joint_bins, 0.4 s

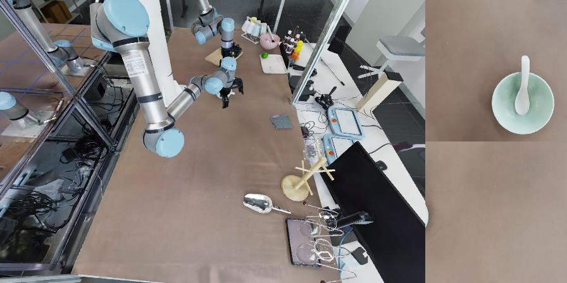R joints 45 -70 114 -90 127 45, 431 -248 195, -5 17 -98, 23 -96 -18, 87. L joints -35 -136 -104 -72 -112 -38, 438 84 212, 3 -1 -100, -45 -89 0, 87. Camera 417 -1126 1005, -3 57 -82, 100 7 1

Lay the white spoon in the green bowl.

128 128 128 128 128 128 254 128 128 129 128 128 129 255
